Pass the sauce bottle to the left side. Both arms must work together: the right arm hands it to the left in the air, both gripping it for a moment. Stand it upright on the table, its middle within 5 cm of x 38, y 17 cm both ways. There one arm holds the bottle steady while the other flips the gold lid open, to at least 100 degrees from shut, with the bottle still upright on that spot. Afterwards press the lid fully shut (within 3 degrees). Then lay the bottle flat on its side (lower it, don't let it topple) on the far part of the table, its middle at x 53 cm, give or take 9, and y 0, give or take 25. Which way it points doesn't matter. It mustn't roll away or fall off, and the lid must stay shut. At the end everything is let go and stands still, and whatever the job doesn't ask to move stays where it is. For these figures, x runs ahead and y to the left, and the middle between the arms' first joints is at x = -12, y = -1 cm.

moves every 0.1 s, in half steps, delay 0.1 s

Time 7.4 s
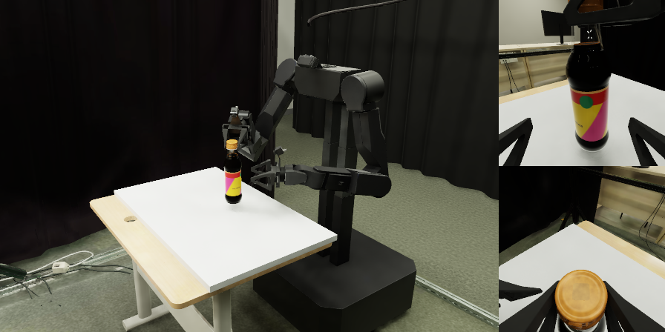C520 R485613605482541411402499519043e494639712 L502637608400500499499500600099e624654623

R517462500487496501490
R513470499490498500490
R504482501494500498490
R499490502
R496496502
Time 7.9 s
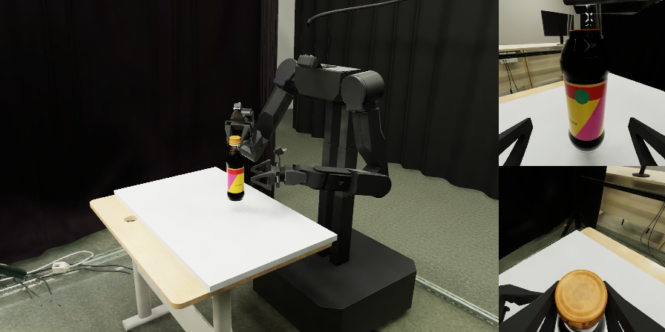C520 R487609605484536408402500517043e495640711 L502637608400500499499500600099e624654623

R497496500
hold
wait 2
L477500501
L457500502
L435500506499500502493
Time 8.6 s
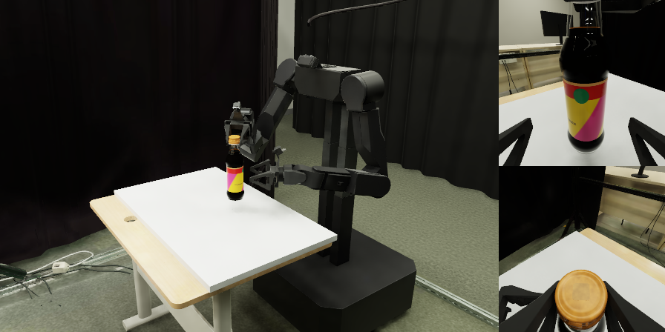C520 R487609605483536408402500518043e495640711 L498636608400499500500499600099e620654622

L425506509498500499493
L437512507501500498490
L451508504501500498493
L469512503501500496486
L479508502500500497490
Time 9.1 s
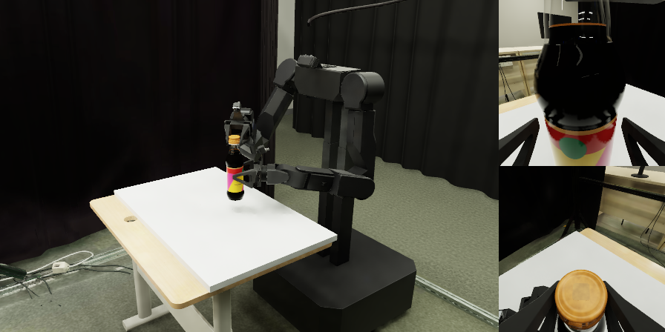C520 R487609605483536408402500518043e495640711 L485637610400498501501500600080e608655621

L489506502500500500460
L496506502501498498460
L498506499500498497460
L498504499500498500460
L498504499500498500460
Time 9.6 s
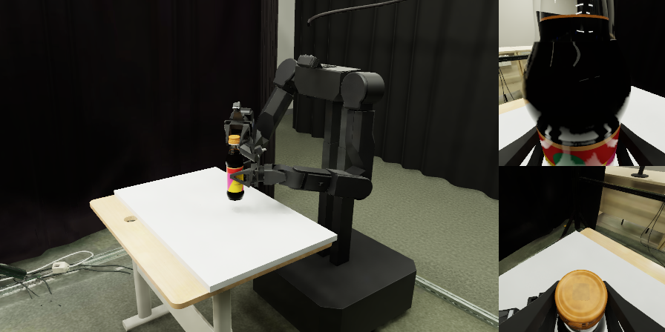C520 R487609605483536408402500518043e495640711 L483637610400498501501500600063e606655621

L498506499
L500506500
L500504500
L500504500
L500504500
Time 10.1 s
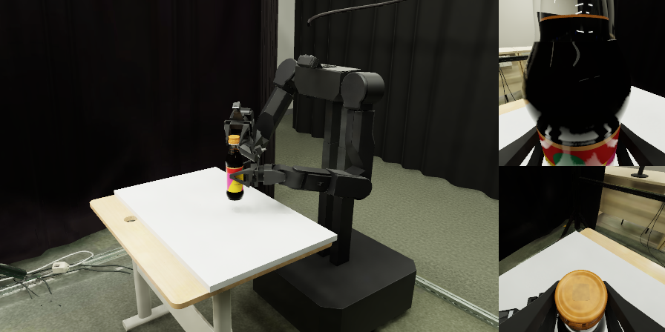C520 R486609605483536408402500518043e495640711 L483637610400498500500500600063e606655622

L500504500
L500504500
L500504500
R503500500499498502534 L500504500
R503502500500498500534 L500504500
R499506502503500500530
R493526500508502499510 L504468505499502509490
R492528501508502499500 L500452503496502512490
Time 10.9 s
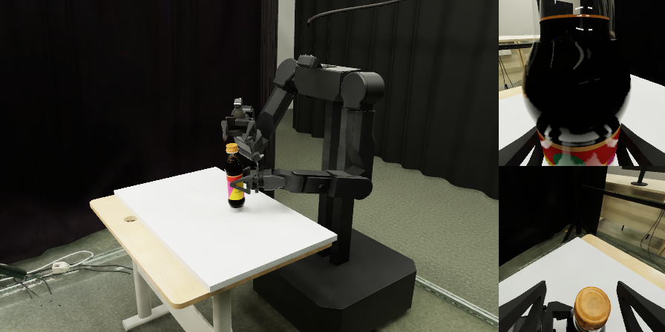C520 R488605605484532407401500517075e495639710 L483644609400504499499498600063e606656622

R494524501506500499500 L500460500496502509490
R493522500 L498476499
R493518500 L498486496
R497516493 L502494487499504502490
R504510483 L505500482500508500490
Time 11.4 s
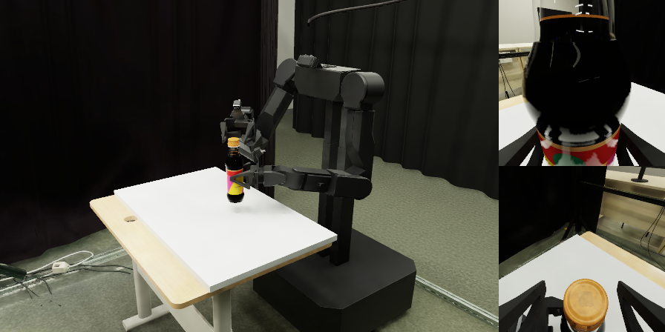C520 R487607605484534407402500517075e494639710 L483638610400500502502499600063e606655619

R516508467503490502500 L510510461498514499490
R527502451503480502500 L516522443500518497490
R529488437504464505500 L521534417497522493490
R527478433503450510500 L523538404497526493490
R513480436505450513500 L522542398497526493490
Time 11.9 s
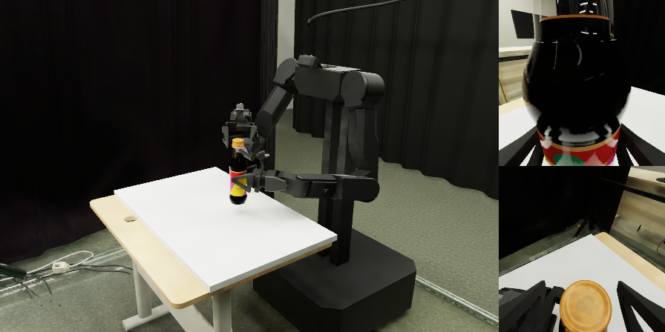C520 R494607594507536407401496491075e489632704 L488639602404497527527501596063e608648602

R506490439508450513500 L522542398500524493490
R505502437508456510492 L522550406501526491490
R501510432506464509492 L521554407501524491490
R507520449505476503495 L512558420500512490490
R508524464504488501500 L508554440502500490490
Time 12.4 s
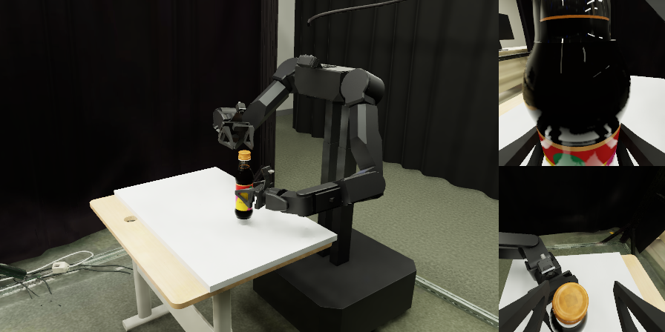C520 R496606580536540416411487455067e478617694 L493646584414498551551503586063e605635582

R505526486502492501500 L507544466503498492490
R502520494 L504536483503498495490
R503510495 L500524483501496496490
R507508497 L503528485502496494490
R507508497 L504528488502496494490
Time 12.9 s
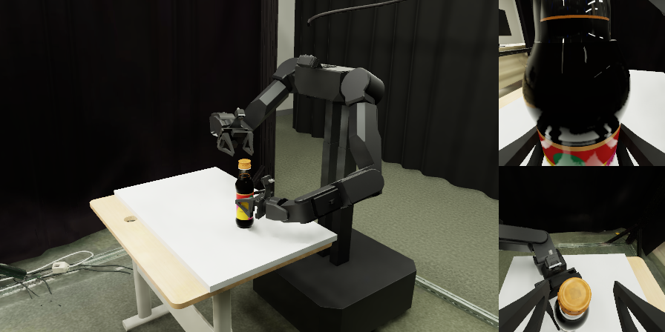C520 R496610579539541417413488453067e477615691 L494649582415498552552502585063e603632579

R507504497 L504528488503496492490
R507504497 L504528488503494492490
R507504497 L504528488503494492490
R506502499 L505528489503496492490
R504500498 L505528489503496492490
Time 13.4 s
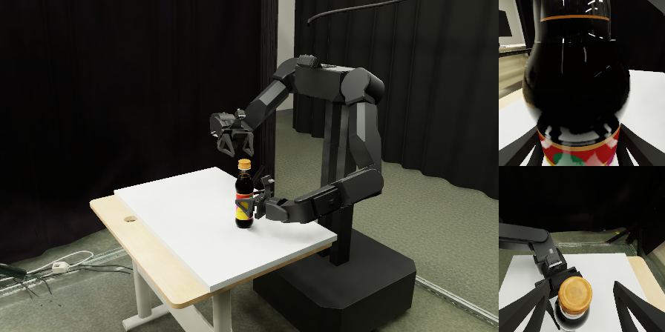C520 R496610579539541418413487452067e477615691 L493649582415498552552503585063e602632578

R504500498 L505524489502496494490
R504500498 L506524492502496494490
L506522495502498494490
L507522497502498494490
L507520497
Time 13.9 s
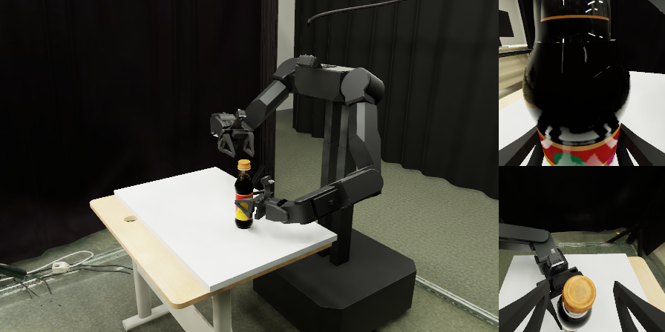C520 R497610579539541418413487452067e478615690 L493649581414497551551502586063e602632579

L507520497
R506514485 L507518497
R509528470 L507520497
R512536476 L507520497
R505538493 L507520497
R503534507 L507516497
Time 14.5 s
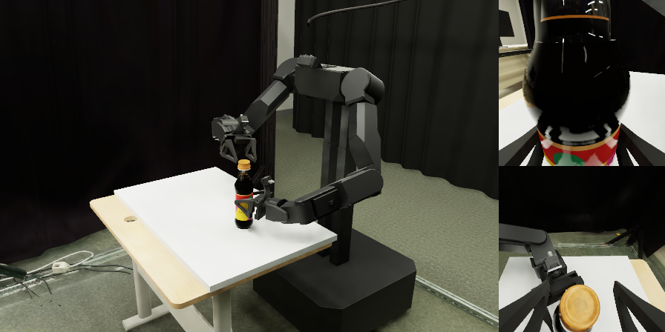C520 R499614574540540417414486452067e480616688 L493649581414497551551501586063e602632579

R510538514 L506516499
R517526517 L506516499
R519508518 L506516499
R514486515 L506516499
R506478512 L507516497
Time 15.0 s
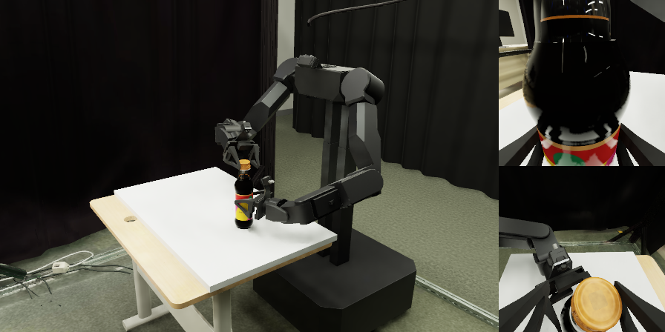C520 R501619576539542418413488453067e481619689 L493649581414497551551501586063e602632579

R508472510e488490506 L507516497
R509462511e488488504 L507516497
R514462512498496503500 L506516499
R519458511496496502500 L505516496
R522460513495494504500 L505516496
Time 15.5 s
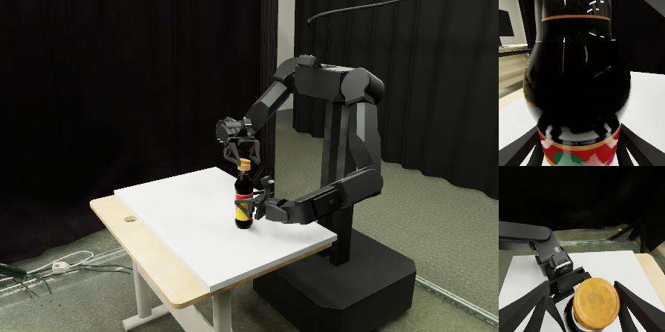C520 R502616577538543418412489454067e481618690 L493649581414497551551501586063e602632579

R526462516494494501500 L505516496
R530468521494496501500 L505516496
R532474525494496501500 L505516496
R524484522 L505516496
R518494520 L505516496
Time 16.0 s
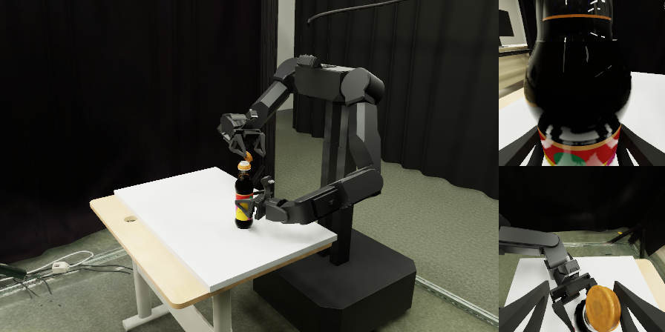C520 R507610580539542418414487452067e481618690 L493649581414497551551501586063e602632579

R512496518 L505516496
R512496521 L505516496
R511498520 L505516496
R511498520 L505516496
R512498521 L505516496
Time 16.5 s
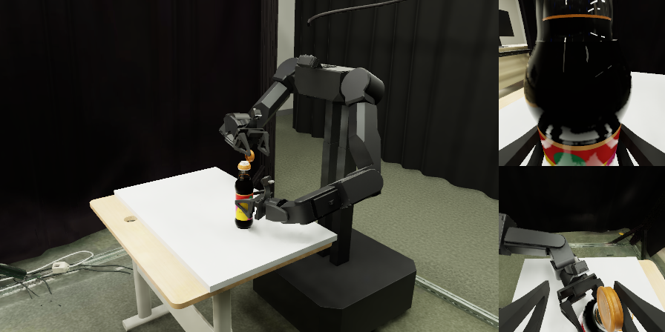C520 R510610582539542418413487452067e482620691 L493649581414497551551501586063e602632579

R509498519 L505516496
R504498515 L504516498
R502498511 L505516496
R500498510 L505516496
R500498510 L504516498
